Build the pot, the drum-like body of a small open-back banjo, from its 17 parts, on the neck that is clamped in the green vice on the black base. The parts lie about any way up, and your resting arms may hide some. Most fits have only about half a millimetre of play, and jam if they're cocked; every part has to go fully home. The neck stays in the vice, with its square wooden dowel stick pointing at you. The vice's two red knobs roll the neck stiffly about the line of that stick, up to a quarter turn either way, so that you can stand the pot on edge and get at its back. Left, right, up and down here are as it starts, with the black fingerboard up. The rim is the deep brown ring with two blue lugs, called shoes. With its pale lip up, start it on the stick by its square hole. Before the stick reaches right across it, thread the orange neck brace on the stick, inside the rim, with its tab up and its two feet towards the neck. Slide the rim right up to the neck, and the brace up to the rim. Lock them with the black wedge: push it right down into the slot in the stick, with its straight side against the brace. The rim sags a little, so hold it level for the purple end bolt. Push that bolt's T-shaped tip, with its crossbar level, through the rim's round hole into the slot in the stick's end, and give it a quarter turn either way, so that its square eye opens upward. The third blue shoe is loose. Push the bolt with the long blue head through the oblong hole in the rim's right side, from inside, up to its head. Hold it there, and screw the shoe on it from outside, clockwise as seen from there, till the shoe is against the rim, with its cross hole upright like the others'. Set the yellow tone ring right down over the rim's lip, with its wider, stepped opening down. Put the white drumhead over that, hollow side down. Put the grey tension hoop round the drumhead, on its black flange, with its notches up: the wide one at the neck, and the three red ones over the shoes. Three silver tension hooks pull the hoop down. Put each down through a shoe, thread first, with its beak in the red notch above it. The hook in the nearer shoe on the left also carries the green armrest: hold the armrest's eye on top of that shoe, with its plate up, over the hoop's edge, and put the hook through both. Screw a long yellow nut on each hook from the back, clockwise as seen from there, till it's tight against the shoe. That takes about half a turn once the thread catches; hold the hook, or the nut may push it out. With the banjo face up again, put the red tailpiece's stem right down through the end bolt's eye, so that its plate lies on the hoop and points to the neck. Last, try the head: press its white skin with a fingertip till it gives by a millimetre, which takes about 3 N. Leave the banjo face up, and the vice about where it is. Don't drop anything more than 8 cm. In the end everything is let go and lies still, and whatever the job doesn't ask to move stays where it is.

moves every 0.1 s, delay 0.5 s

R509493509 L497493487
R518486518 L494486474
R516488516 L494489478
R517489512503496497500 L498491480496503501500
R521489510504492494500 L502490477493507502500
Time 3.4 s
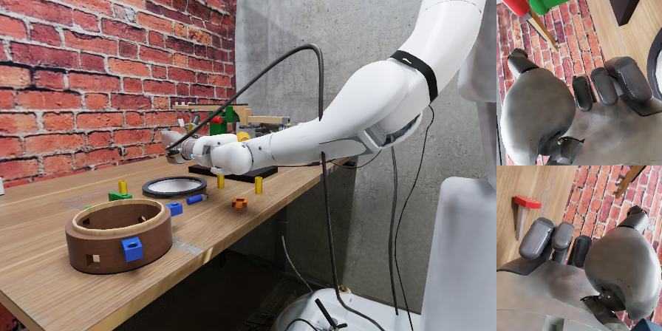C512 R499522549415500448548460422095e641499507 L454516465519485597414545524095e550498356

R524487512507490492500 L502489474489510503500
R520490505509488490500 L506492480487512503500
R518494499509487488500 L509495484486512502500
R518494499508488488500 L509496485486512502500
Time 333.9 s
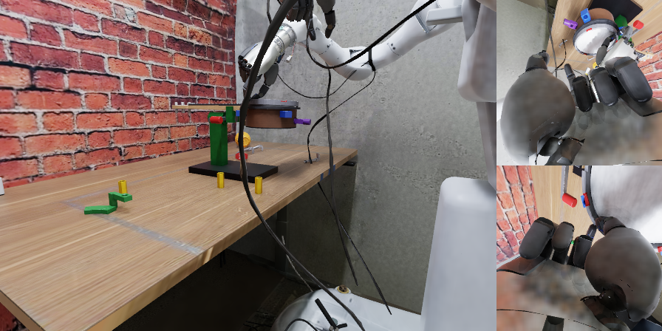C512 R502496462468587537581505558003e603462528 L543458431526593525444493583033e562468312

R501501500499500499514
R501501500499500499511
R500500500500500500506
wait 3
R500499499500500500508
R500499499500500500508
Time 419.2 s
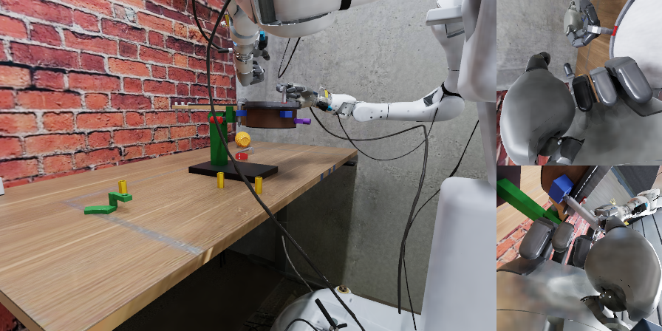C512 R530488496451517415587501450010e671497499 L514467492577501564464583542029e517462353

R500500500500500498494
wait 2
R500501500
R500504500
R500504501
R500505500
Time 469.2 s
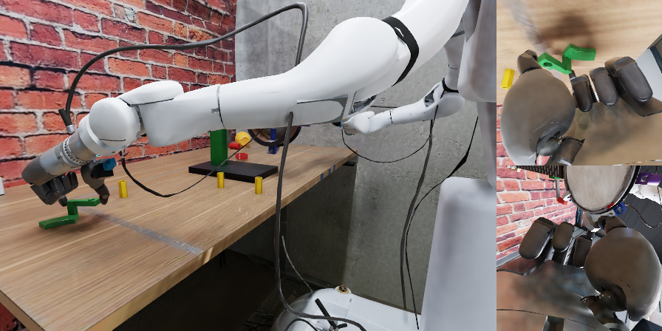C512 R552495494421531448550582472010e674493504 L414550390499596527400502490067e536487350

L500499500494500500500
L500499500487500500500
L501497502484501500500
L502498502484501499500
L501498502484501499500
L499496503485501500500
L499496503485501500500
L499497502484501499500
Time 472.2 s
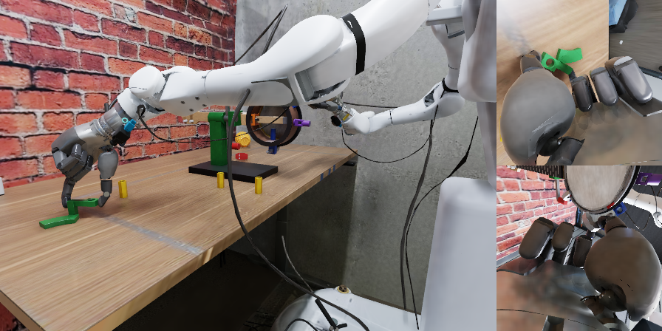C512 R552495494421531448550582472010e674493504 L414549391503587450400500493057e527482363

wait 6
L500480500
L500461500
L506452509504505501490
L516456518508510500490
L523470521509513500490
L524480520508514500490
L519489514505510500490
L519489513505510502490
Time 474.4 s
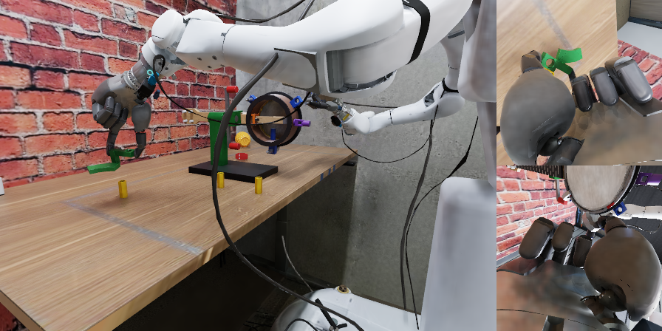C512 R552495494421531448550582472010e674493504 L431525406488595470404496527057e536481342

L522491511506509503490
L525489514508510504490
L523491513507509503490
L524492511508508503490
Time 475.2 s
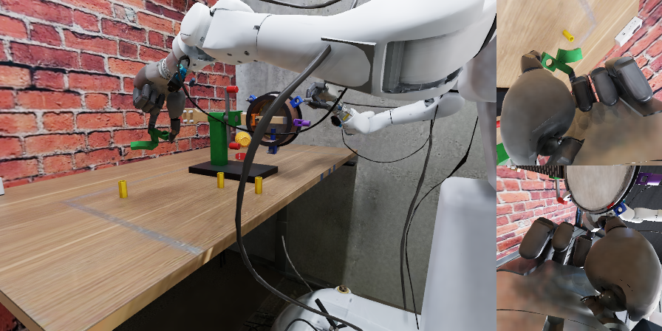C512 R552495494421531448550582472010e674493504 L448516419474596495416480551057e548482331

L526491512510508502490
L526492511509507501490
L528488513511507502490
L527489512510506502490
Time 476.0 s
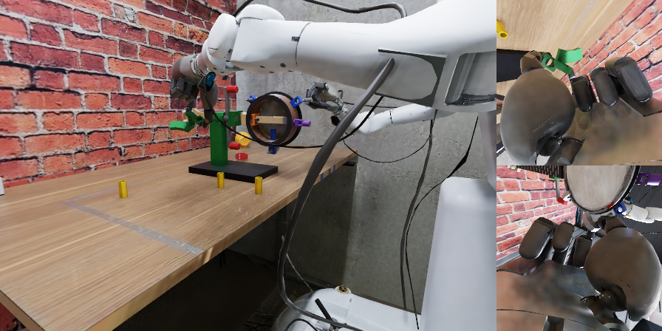C512 R552495494421531448550582472010e674493504 L468507430469591527431458560057e561485325

L530488512512505499490
L528490511511505499490
L529490511511505499490
L532490512512506498490
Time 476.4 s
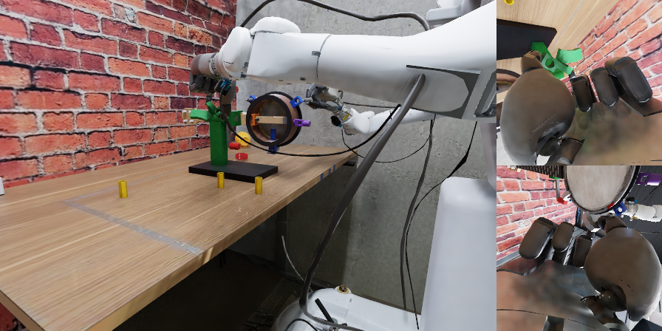C512 R552495494421531448550582472010e674493504 L479502436471585544438448558057e568488324

L530492512511505498490
L529491512511505498490
L532490512512506497490
L531491512511505497490
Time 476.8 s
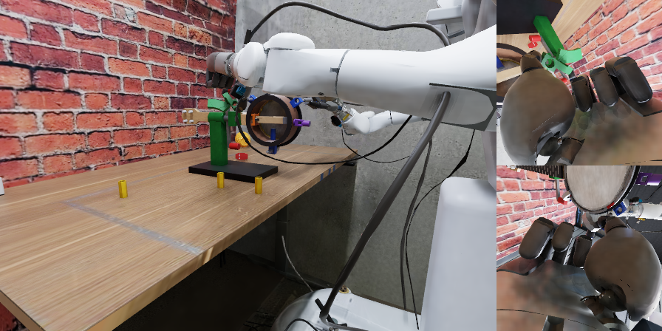C512 R552495494421531448550582472010e674493504 L491497441475575561442438552057e575491325

L531492512511505496490
L534491514511506496490
L534492514511505496490
L534494515510505496490
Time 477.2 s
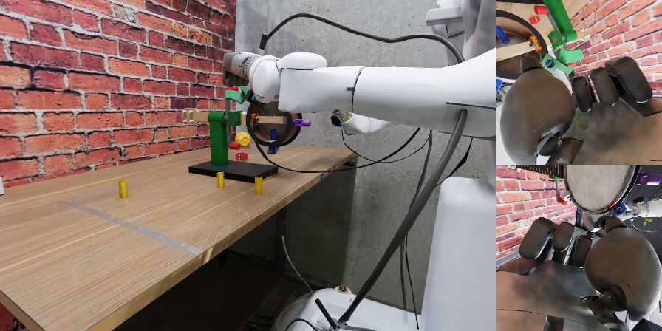C512 R552495494421531448550582472010e674493504 L501493445481566573444432547057e580493327

L535495516510506495490
L535495517510507495490
L523498511506504497490
L522500512504504497490
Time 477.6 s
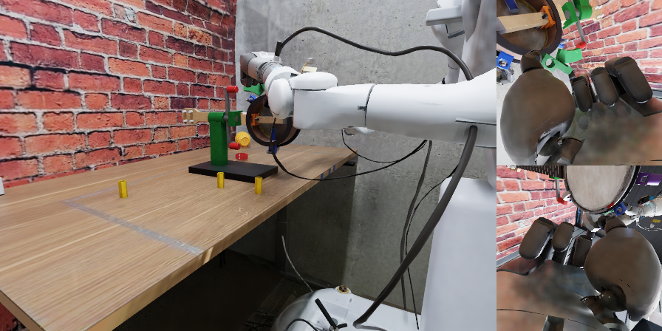C512 R552495494421531448550582472010e674493504 L515488451490552585444427538057e586496330

L527499515506505496490
L535500519507506495490
L523500513504504497490
L520502515504504497490
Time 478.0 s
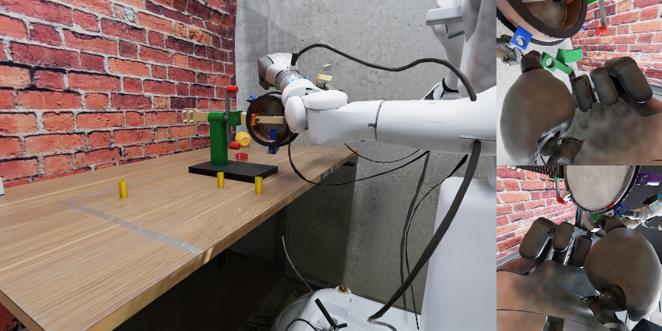C512 R552495494421531448550582472010e674493504 L526486456498543590443425534057e590498333

L519505517504504497490
L520506519504505497490
L516504515503504498490
L511503510502503498490
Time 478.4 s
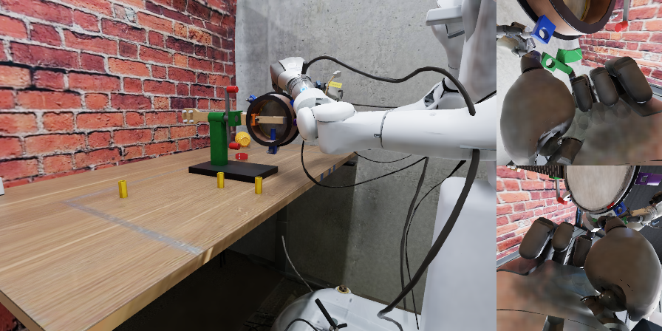C512 R552495494421531448550582472010e674493504 L536486462505536593441426532057e592500336

L502504506
L494505504
L492504503
L494503503
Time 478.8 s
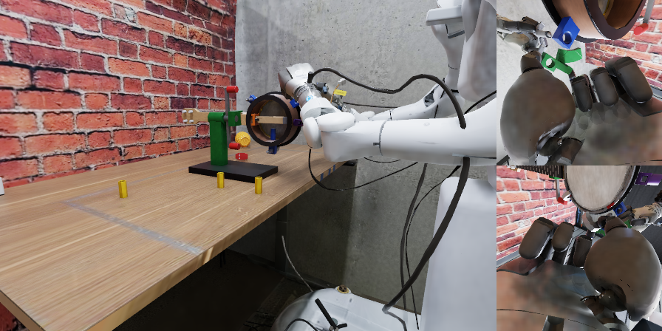C512 R552495494421531448550582472010e674493504 L543488468512531594440426532057e593502340

L495503502
L495504502
L495504502
L496503502
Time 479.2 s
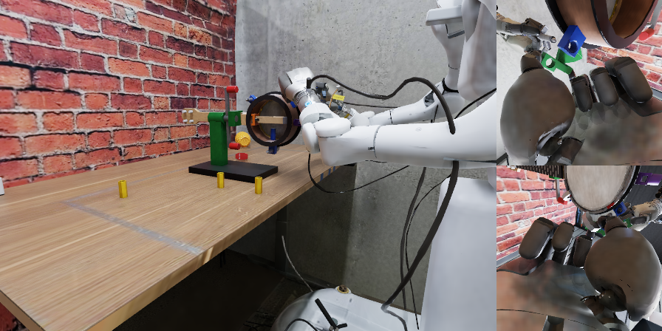C512 R552495494421531448550582472010e674493504 L543490470514530594440427532057e591503342

hold
hold
hold
hold
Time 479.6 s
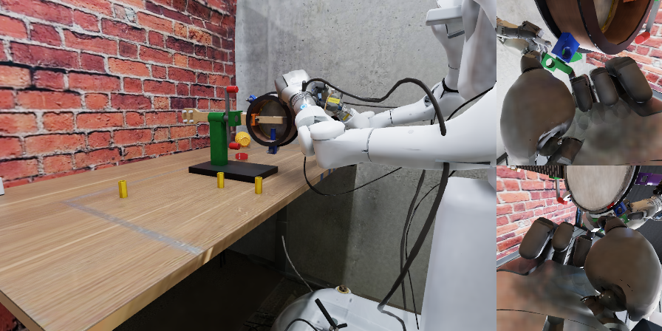C512 R552495494421531448550582472010e674493504 L541492471514530594439427532057e589503343

R499500497499500499494 L499502501
R498500494 L496504502
R498500494 L497503502
R498500494499501499494 L497502502
R498500494498501499494 L496504502501500500490
R499500494 L496503501
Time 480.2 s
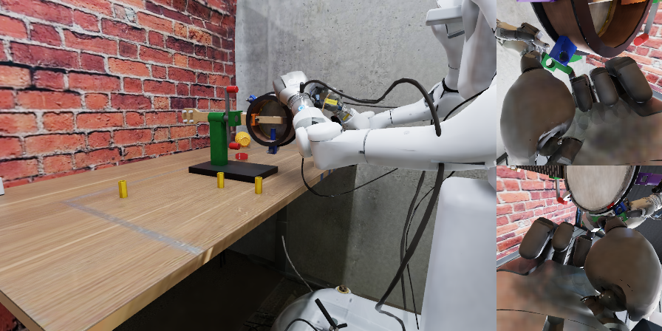C512 R552495494421531448551582472010e674493503 L540492471514530594440427532057e588504344

R498500495499500499494 L496503501
R498499494499500498494 L495503500
R499500494 L496502500
R500500496
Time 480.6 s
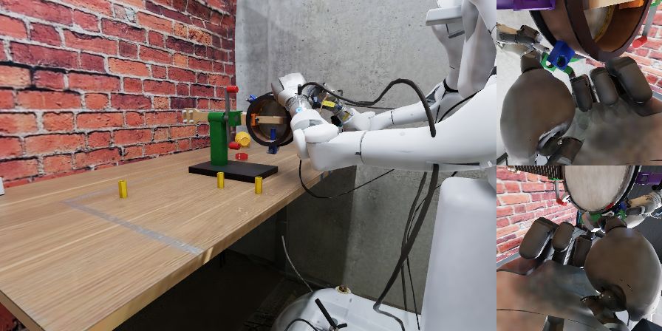C512 R551495492421532448551581471010e675494502 L539494472514530594440427532057e587504345

hold
hold
hold
hold
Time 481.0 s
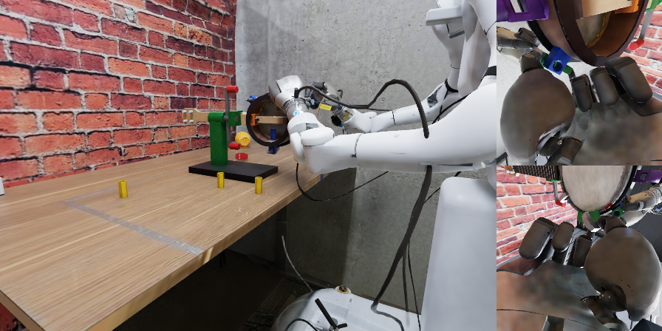C512 R550495490421532448552579469010e675494501 L537495472514529595440427531057e585504346

L499500500500499501490
L499500500499498501490
hold
hold
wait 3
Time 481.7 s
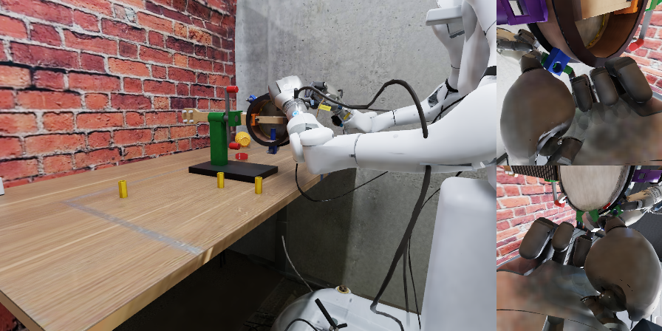C512 R550495489421532448553579469010e676494501 L537495472513530595440426531057e585504346

L499501499
L499502499
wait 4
R499501498501499502494
R498502495503497504494
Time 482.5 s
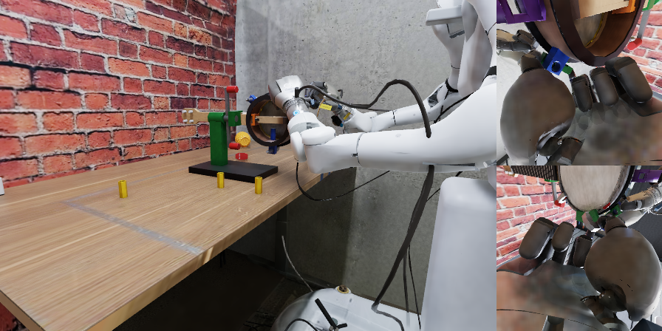C512 R550495489421532448553579469010e676494501 L536495472512530595440426531057e586504346

R497500497502498504494
R497498501
hold
hold
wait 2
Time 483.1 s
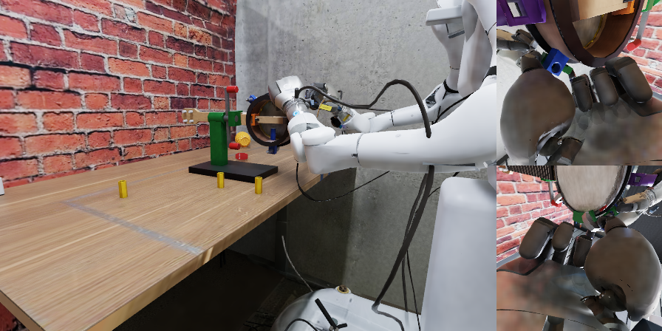C512 R550496488422532447551581473010e674495501 L536495472512530595440426531057e586504346

R499500498
R497500495
R496500494
R496500493
R496500493
R496500493
R496500493
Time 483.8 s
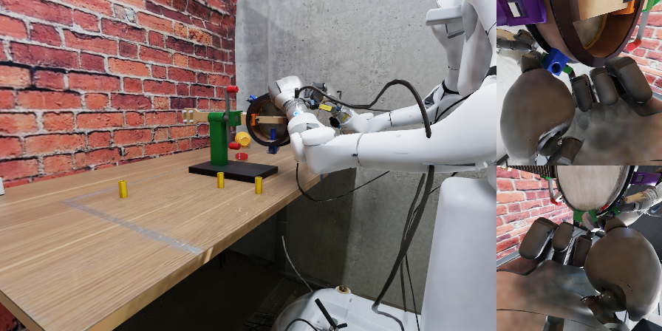C512 R549496487421530447550582472010e673495501 L536495472512530595440426531057e586504346

R496500493
R496499494
R496499494
R496499494
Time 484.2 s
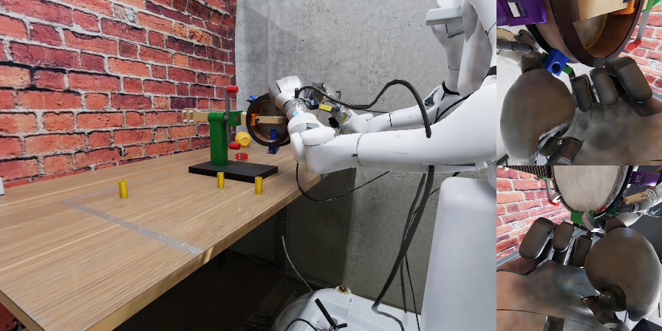C512 R548496485421530447550582472010e672496500 L536495472512530595440426531057e586504346

R496500493
R496500493
R496500493
R496499493
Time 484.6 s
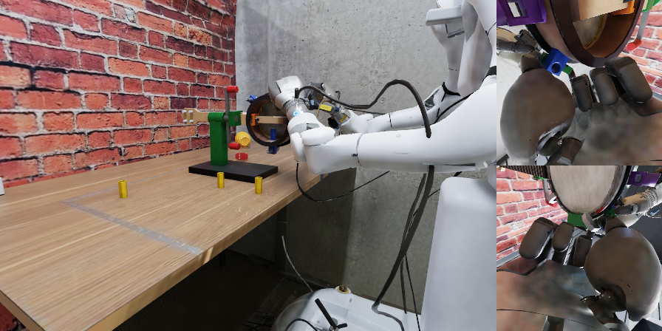C512 R546496483421530447550582472010e672497499 L536495472512530595440426531057e586504346

R496499493
R496500494
R496500494
R496500494
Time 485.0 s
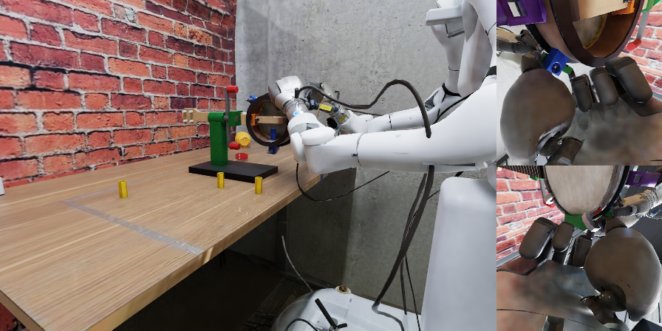C512 R545496481421530447550582472010e671498498 L536495472512530595440426531057e586504346

R496499493
R496499493
R496499493
R496499494
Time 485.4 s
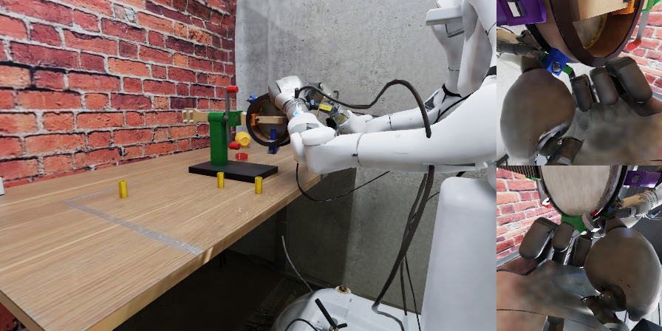C512 R544496478421530447550582472010e671499497 L536495472512530595440426531057e586504346

R496500493
R497500496
R499499498
hold
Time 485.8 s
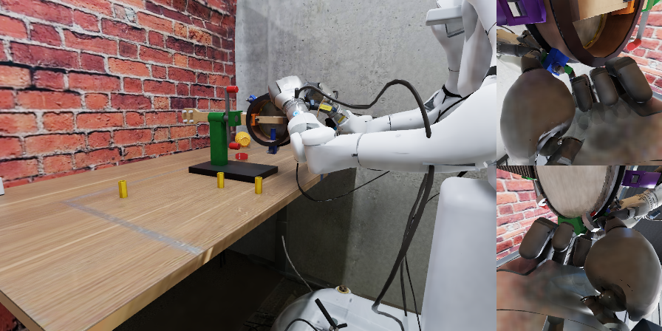C512 R542496476421530447550582472010e670499496 L536495472512530595440426531057e586504346

hold
hold
L500500500500500500514
L500500500500500500510
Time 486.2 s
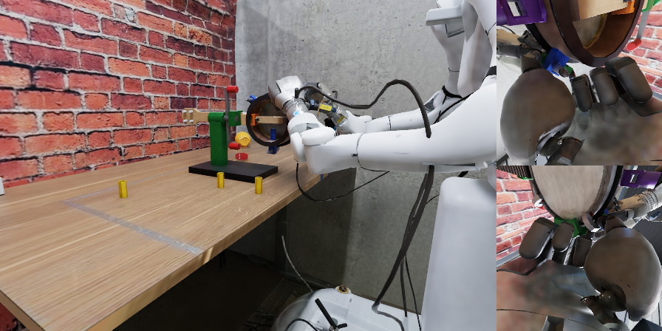C512 R541496474421530447550582472010e669500495 L536495472512530595440426531057e586504346

L500500499500500500518
L500500499500500500510
L500498497500500500505
L500497496
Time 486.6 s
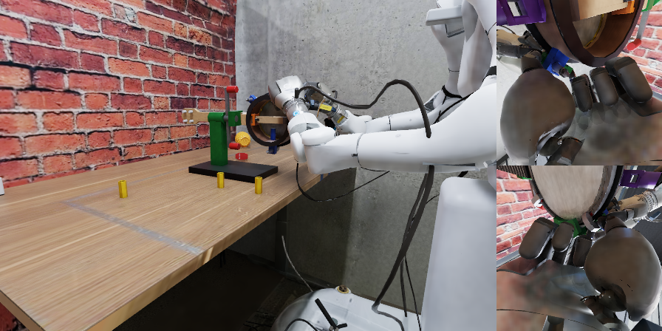C512 R541496474421531447550582473010e669500495 L536495472512530595440426531057e586504346

L500495490
L501494487
L501495488
L501496490
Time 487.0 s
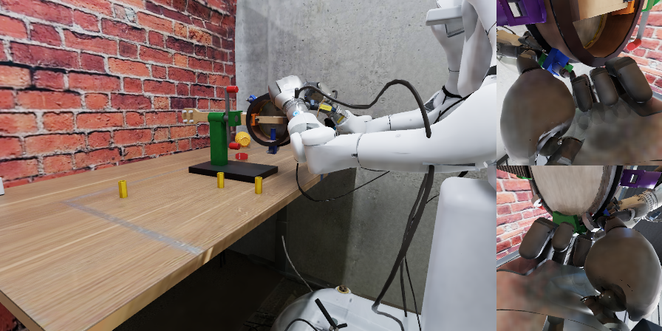C512 R541496474421531447550582473010e669500495 L536495471512530595440426531069e586504345

L501497491
L501497492
L501496492
L500496492
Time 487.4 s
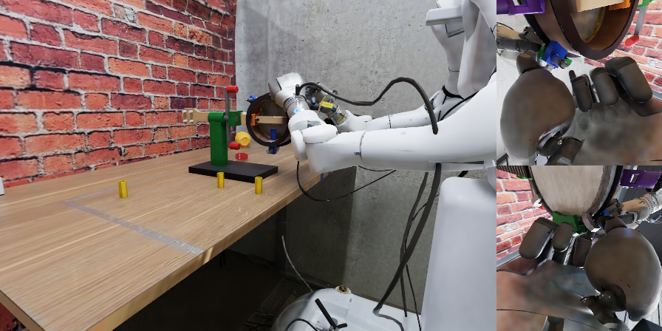C512 R541496474421531447550582473010e669500495 L537493467512530595440426531069e587503342

L500497492
L501498495
L501498497
hold
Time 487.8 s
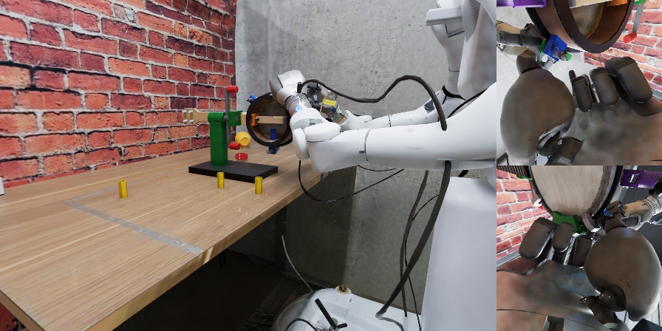C512 R541496474421531447550582473010e669500495 L537492465512530595440426531069e587502340

hold
hold
hold
R499501499501500500494
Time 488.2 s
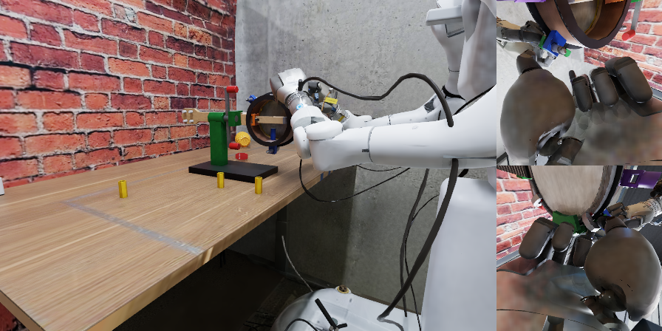C512 R541496474421531447550582473010e669500495 L537491463512530595440426531069e588501338

R498501498
R497501497
R497502496
R497502496
R497502496
R500500500
hold
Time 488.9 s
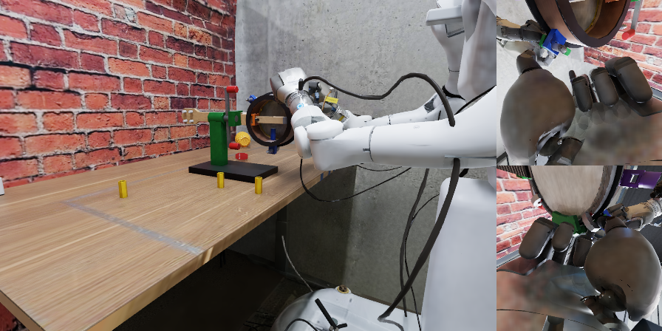C512 R541496473421531447550582473010e669500494 L537491462512530595440426531069e588501338

hold
hold
hold
R500500499500500500514
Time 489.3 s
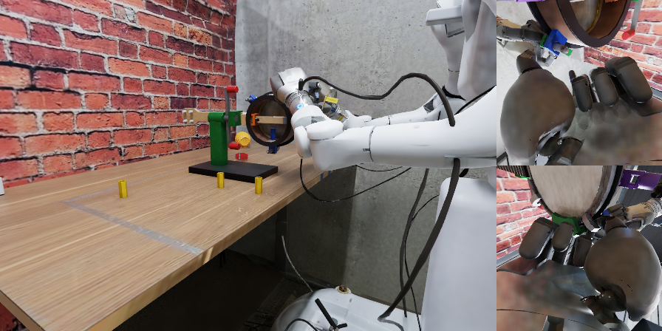C512 R540496473421530447550582473010e669500494 L537491462512530595440426531069e588501338

R500500499500500500511
R500500499500500500507
R500501499
hold
hold
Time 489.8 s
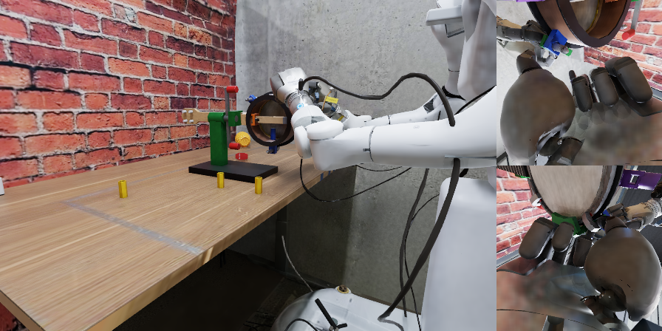C512 R540496473421531447550582473010e669500494 L537491462512530595440426531069e588501338

R500501500500500500507
R500501500500500500507
R501501500
R503501501
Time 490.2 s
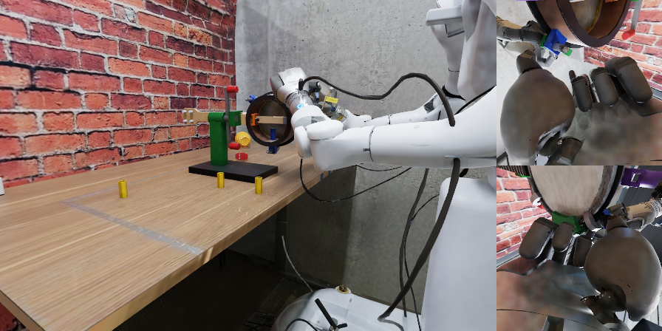C512 R540496473421531447550582473015e669500494 L537491462512530595440426531069e588501338

R506500505
R508500507
R506500507
R505500506
R506500506
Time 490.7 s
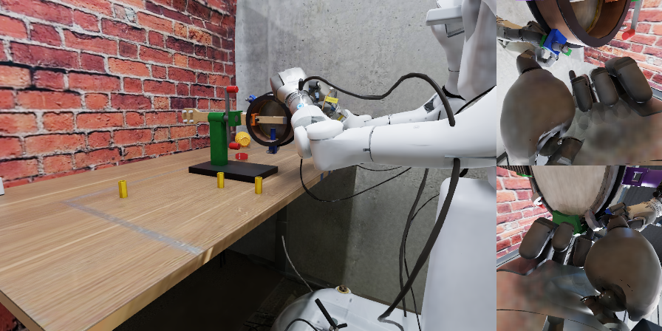C512 R540495474421530447550583473020e670500495 L537491462512530595440426531069e588501338

R506499507
R506500506
R506499506
R505500505
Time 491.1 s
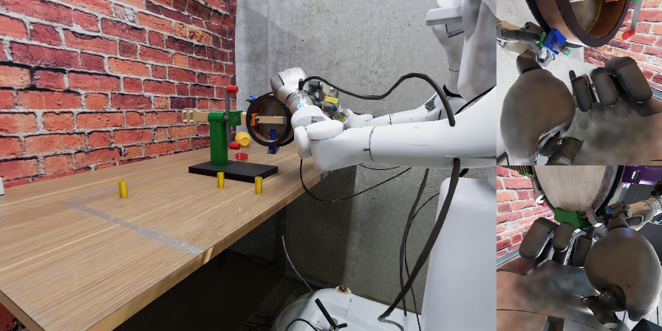C512 R543495475421530447550582473020e671499495 L537491462512530595440426531069e588501338

R502500503
hold
hold
hold
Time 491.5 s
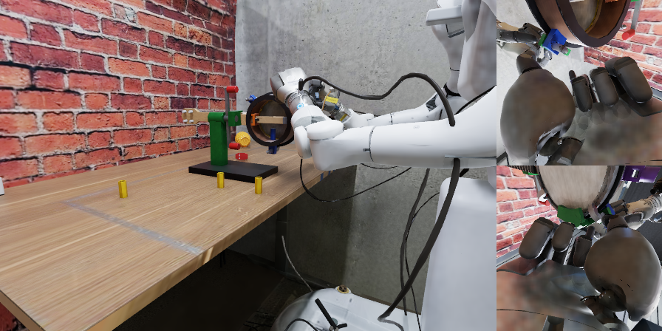C512 R545495478421531447550582473020e672498496 L537491462512530595440426531069e588501338

hold
R505503510497500497500 L494500487496499501500
R510504520495501494500 L488500473492499503500
R509507518496501494500 L488500473492499503500
R503512514493501492500 L483507481489498505500
R498517514490501488500 L477514486485498506500
R495522513488501486478 L471516488483498508467
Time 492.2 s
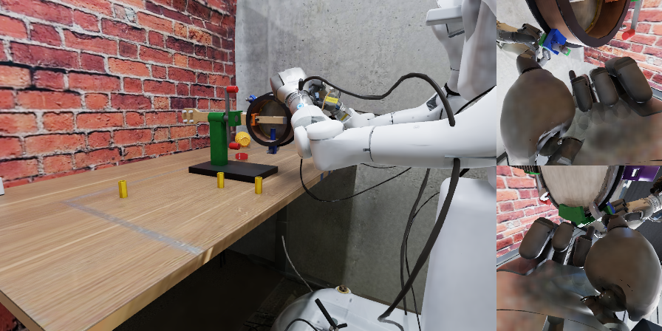C512 R546494479421530446550582472020e673497497 L537491462512531594440427532069e588500337

R494523511488501486478 L472515491483498509467
R493524509487500486500 L475514495483499509487
R493523509487500487500 L477512498484499509500
R493523508487500487500 L479512500484500510500
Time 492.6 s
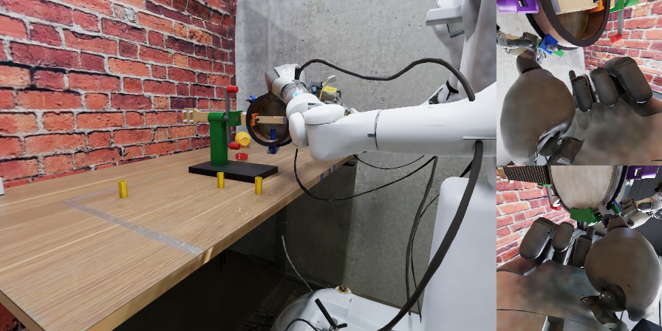C512 R547497487424533444559572462020e676495500 L530494452508547588444430543069e585494328

R493521508487500488500 L482512502484500510500
R493521507487500488500 L483511503484501511500
R492521507487499488500 L485510504485501511500
R492520506486499488500 L485510505485501511500
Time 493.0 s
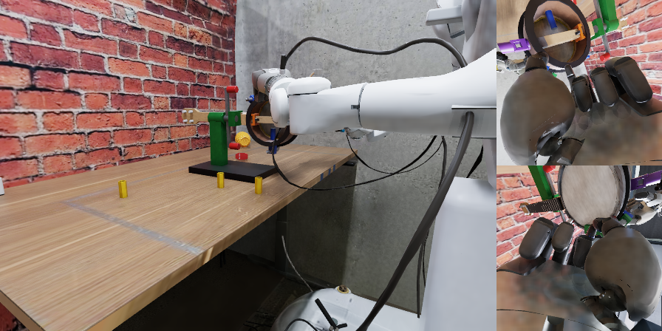C512 R545504491429535439569554451000e677493502 L522501449502566575450435557036e578490324

R492519507486499489500 L488511505485501511500
R493519505486498489500 L488511505485501511500
R493519506486498489500 L489511506485501511500
R493519506486499490500 L489511506485501511500
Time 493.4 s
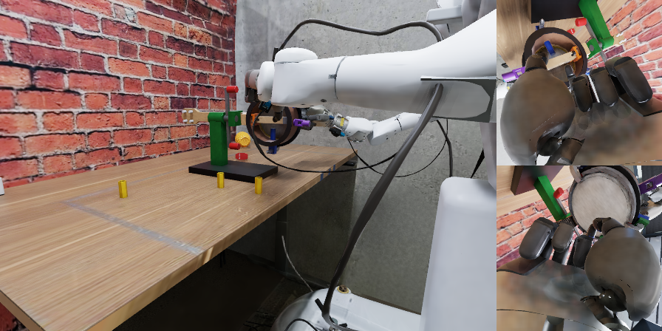C512 R542512496435534432576528442000e677491504 L514507449490583556459446573036e569486322

R493518505485499490500 L489511506486500511500
R492518504485499490500 L489512506486500512500
R492517503485498491500 L490512506485500511500
R492516503485498491500 L490512505485499511500
